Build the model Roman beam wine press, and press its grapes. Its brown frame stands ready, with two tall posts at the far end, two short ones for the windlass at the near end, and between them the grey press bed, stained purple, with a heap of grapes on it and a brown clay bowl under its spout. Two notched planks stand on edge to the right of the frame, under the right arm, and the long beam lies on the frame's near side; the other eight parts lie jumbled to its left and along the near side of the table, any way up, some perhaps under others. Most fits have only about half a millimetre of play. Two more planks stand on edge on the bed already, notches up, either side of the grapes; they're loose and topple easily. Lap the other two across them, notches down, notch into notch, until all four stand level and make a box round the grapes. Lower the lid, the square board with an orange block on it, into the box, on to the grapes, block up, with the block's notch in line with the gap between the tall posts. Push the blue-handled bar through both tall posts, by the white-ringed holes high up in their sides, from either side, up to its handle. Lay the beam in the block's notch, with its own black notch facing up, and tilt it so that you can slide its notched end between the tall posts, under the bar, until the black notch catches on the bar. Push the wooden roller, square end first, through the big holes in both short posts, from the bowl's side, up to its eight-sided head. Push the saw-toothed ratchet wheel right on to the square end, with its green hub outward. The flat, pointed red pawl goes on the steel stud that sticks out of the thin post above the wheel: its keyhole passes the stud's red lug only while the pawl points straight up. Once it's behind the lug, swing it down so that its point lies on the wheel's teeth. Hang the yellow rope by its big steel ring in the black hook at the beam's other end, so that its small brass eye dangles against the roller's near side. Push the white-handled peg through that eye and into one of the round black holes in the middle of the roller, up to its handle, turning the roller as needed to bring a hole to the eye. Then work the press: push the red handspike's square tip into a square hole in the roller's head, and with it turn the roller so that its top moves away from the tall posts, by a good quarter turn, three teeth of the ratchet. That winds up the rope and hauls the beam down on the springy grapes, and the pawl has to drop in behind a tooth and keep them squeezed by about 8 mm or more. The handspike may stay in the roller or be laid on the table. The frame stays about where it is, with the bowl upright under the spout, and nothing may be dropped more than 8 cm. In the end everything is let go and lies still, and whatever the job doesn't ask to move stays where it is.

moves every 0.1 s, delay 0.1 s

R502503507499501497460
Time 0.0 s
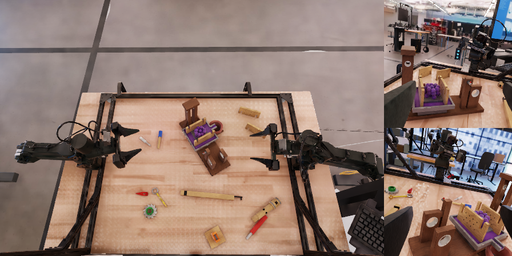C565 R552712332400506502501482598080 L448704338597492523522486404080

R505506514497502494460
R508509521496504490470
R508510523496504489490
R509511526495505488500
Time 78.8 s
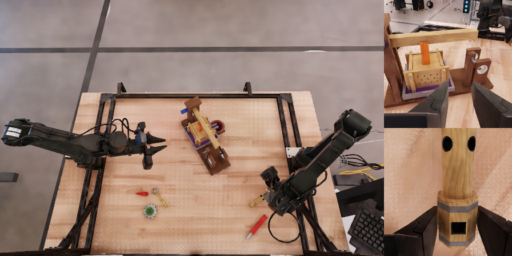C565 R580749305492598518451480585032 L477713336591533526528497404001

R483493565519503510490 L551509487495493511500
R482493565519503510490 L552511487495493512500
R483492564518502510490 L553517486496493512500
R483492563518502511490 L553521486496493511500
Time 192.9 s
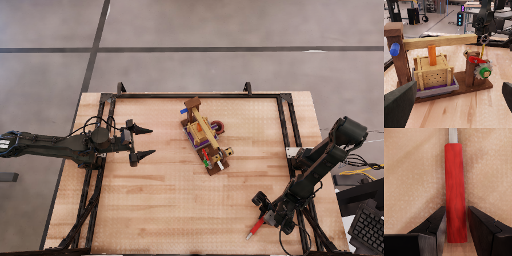C565 R569760268466588467433502574018 L461711339596519521521498402078

hold
hold
hold
R500491500
R501484501
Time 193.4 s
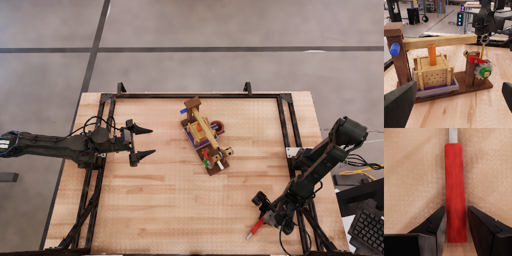C565 R569759269466588466433503574018 L461711339596519521521498402078

R499480500
R500482499
R501490500
R500496499
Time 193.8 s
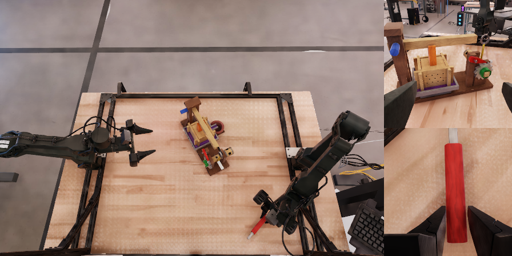C565 R569753269466588467433502574018 L461711339596519521521498402078

hold
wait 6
R503491501499505496490
R506481501497511493490
R510468504494520487490
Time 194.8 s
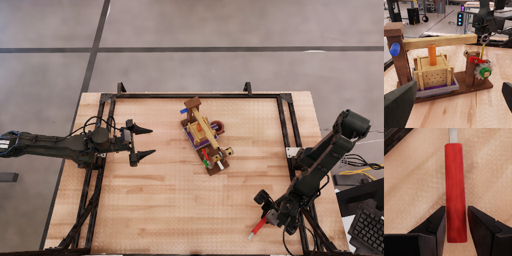C565 R570749269468589467439507579018 L461711339596519521521498402078

R513460506492524483490
R510459511490529479490
R506462514489530478490
R499470520488531477490
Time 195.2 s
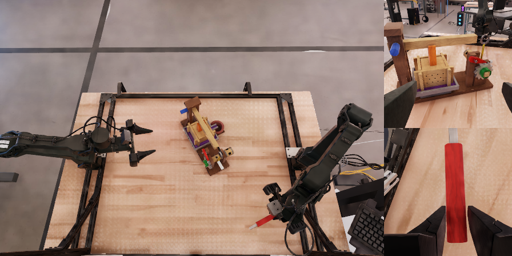C565 R574733272479592466477529593018 L461711339596519521521498402078

R494476524487531477490
R489483528486530477490
R486486530485529478490
R485488530485530478490
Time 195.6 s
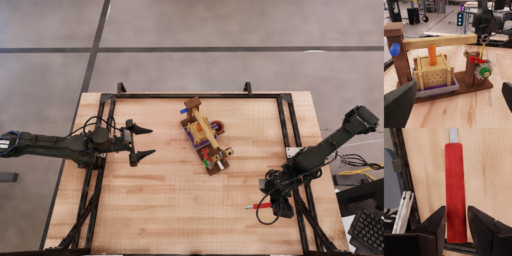C565 R570725282491589455529546584018 L461711339596519521521498402078

R484488531486530478490
R483488531485530478490
R483488531485530478490
R484488530485530478490
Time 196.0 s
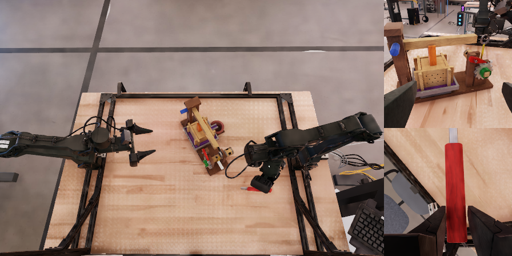C565 R564720294495580440573544552018 L461711339596519521521498402078

R484488530485529478490
R483488531485529478490
R483487530486530478490
R483487530486530478490
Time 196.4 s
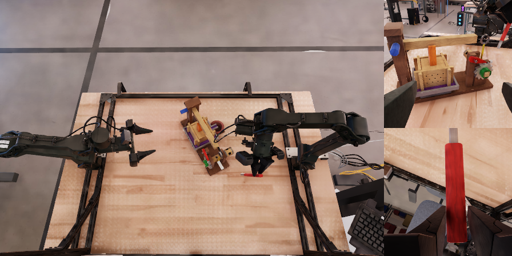C565 R556714306490569428597524509018 L461711339596519521521498402078

R482488531485530478490
R482488531485530478490
R482488531485530478490
R481489532485530478490
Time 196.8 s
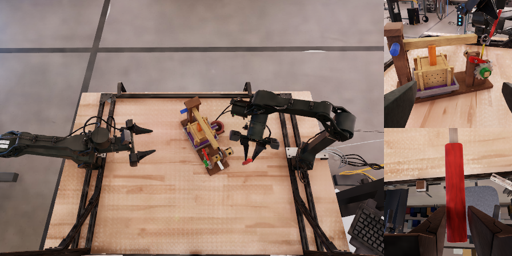C565 R548709318477558422594491466018 L461711339596519521521498402078

R480491534484530478490
R477496540483530480490
R474502544481530481490
R471511548480527483490
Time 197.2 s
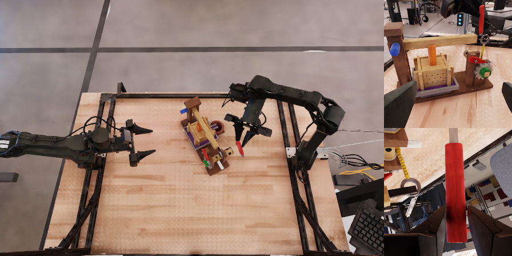C565 R538707334460548422565455438018 L461711339596519521521498402078

R469515549481525486490
R472517544483520490490
R476516539485518491490
R482514528489513494490
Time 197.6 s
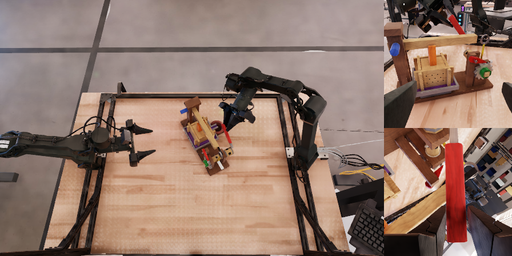C565 R527713352444538426536431437018 L461711339596519521521498402078

R487513521491511495490
R495513506495505498490
R502514495498502499490
R503509493
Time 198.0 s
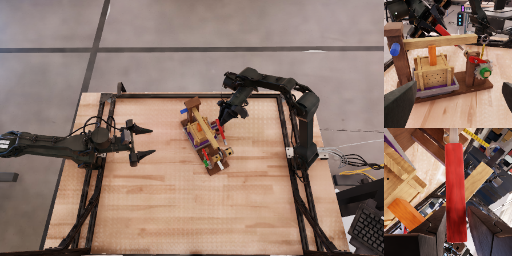C565 R524718356439534429527425440018 L461711339596519521521498402078

R502504497
hold
hold
hold
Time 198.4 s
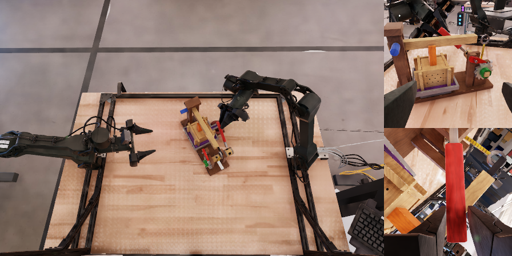C565 R524719356438535429527425440018 L461711339596519521521498402078

hold
R501501498
R501501497500501501490
R501501497
R500501498
R501501498
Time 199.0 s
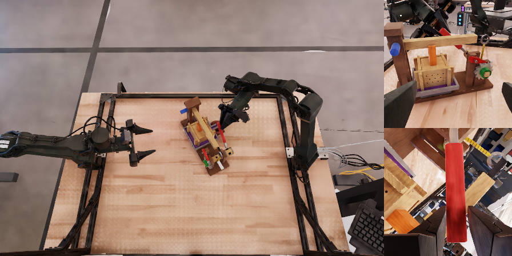C565 R525720355438534430527425439018 L461711339596519521521498402078

R501503498
R501503498
R501502497
R501503498
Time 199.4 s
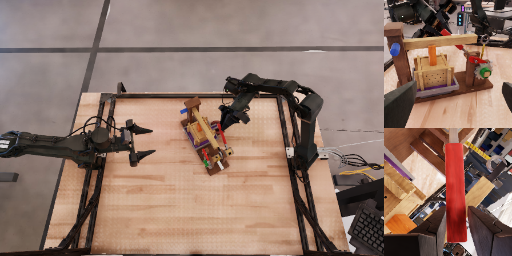C565 R525721354438534430528425439018 L461711339596519521521498402078

R501503498
R502503497
R502503497
R501503497
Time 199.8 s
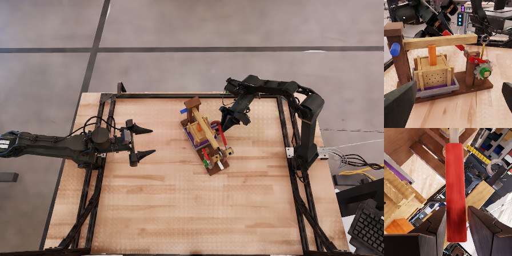C565 R526722353438534430528425439018 L461711339596519521521498402078

R501503497
R501503497
R501502498
R501502498
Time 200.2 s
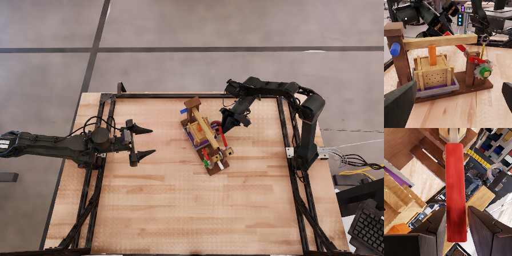C565 R526723352438534430528425439018 L461711339596519521521498402078

R501503497
R501504497
R501502498
R501502499
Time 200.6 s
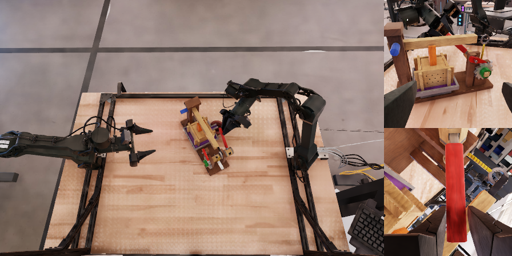C565 R527724351438534430527425439018 L461711339596519521521498402078

R501503497
R502503497
R502504497
R501503497
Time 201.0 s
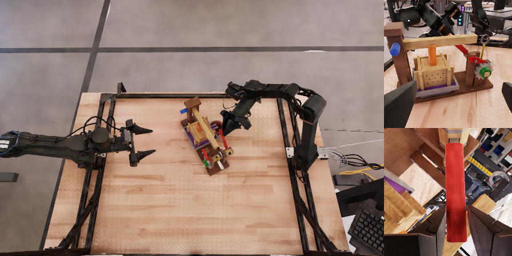C565 R527725349438534430528425439018 L461711339596519521521498402078

R501502498
hold
hold
hold
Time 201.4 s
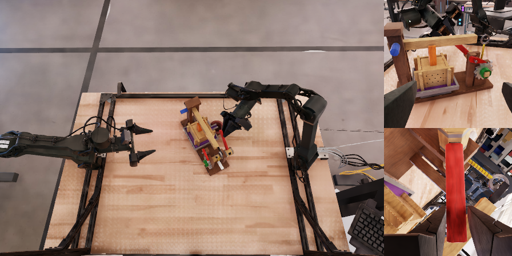C565 R528726349437534430528425439018 L461711339596519521521498402078

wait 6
R502497497505501504508
R504494493510502508500
R506492488517501511500
R508491486522500512500
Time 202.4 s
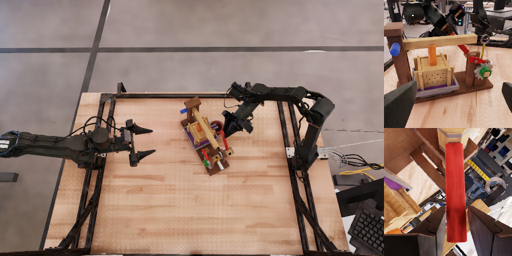C565 R529723347433537436533437430018 L461711339596519521521498402078

R508492485526499510500
R508493484527499507500
R508495483527499505500
R509498484527499505500
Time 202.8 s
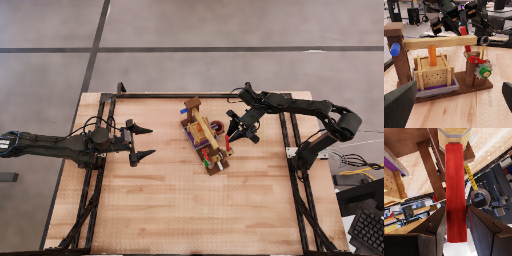C565 R532720340429550450541471413018 L461711339596519521521498402078

R509500483527499505500
R509502483527500505500
R509504484527501505500
R509504484527502505500
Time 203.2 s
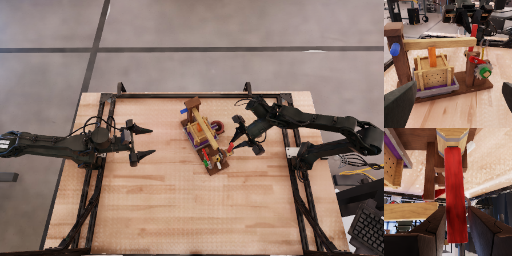C565 R536720332425559470543509410018 L461711339596519521521498402078

R509507484527503505500
R509508485527504506500
R508510486526504506500
R508512486526505506500
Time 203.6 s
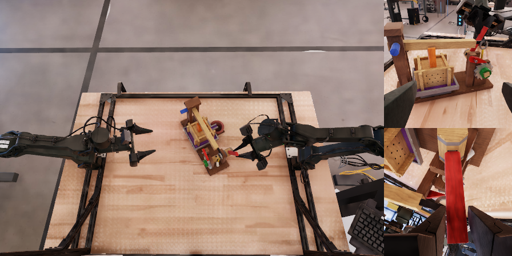C565 R539723326419559496537546419018 L461711339596519521521498402078

R508512487526505507508
R508514489525505507500
R507515490524503509500
R506515491523501511500
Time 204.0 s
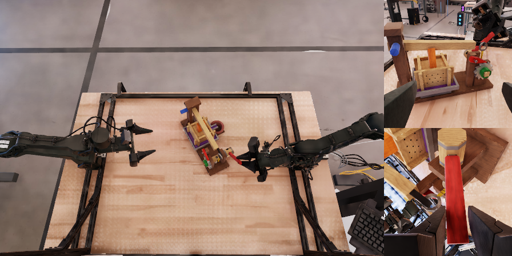C565 R542729321414547519527575439019 L461711339596519521521498402078

R504512493518500509500
R503509496513501506500
R501505498507501503500
R501502499
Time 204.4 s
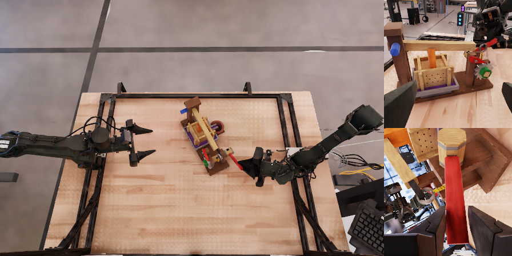C565 R543733319410533528518588455019 L461711339596519521521498402078

hold
hold
hold
hold
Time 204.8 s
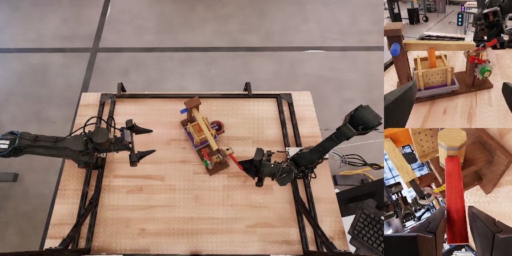C565 R543733319410533528518588455019 L461711339596519521521498402078

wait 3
R500500500496500498514
R500499501492500496513
R499496502489499494508
R497492503488500495500
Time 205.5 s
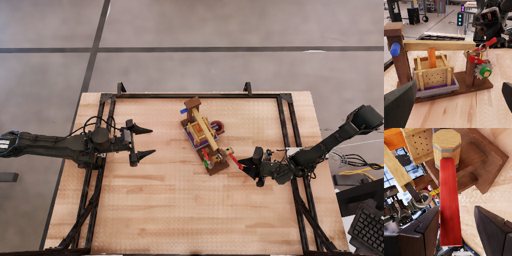C565 R543732319412540524523582448031 L461711339596519521521498402078

R497491504488500495500
R497492504488499495500
R497492505488499495500
R497492505488499496500
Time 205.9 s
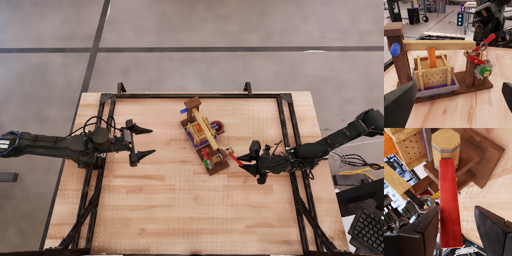C565 R542730321415551516530570435031 L461711339596519521521498402078

R501491504491499497500
R505489502492499497500
R515486500496500498500
R522482498
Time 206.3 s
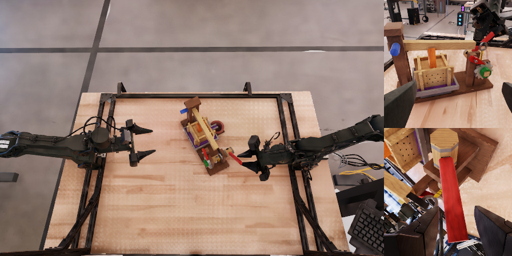C565 R545726322417556509533561428031 L461711339596519521521498402078

R522484498
R517487498
R509492499
R502496500
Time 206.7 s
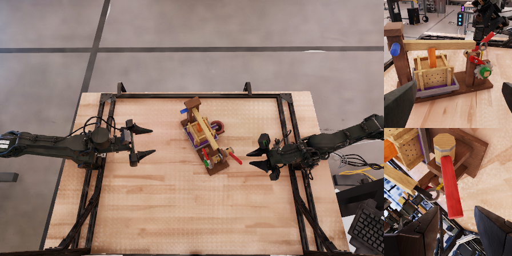C565 R552721321418556510533561428031 L461711339596519521521498402078

R499498501
hold
hold
hold
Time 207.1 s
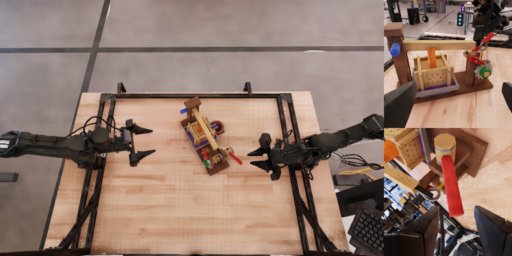C565 R552721321418556510533561428031 L461710339596519521521498402078

hold
hold
hold
hold
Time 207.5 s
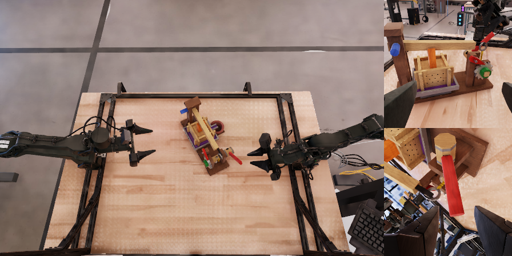C565 R552721321417556510533561428031 L461710339596519521521498402078

hold
hold
hold
hold
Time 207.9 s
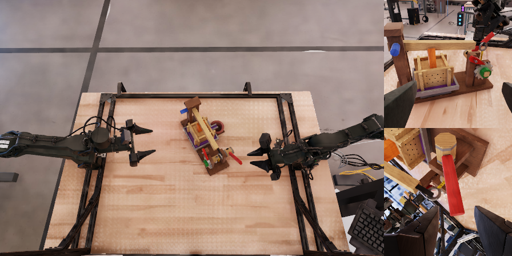C565 R552720321417555510533561428031 L461710339596519521521498402078

hold
hold
hold
hold
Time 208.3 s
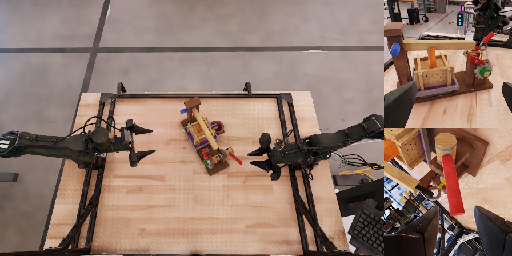C565 R552720321417555510533561428031 L461711339596519521521498402078

done
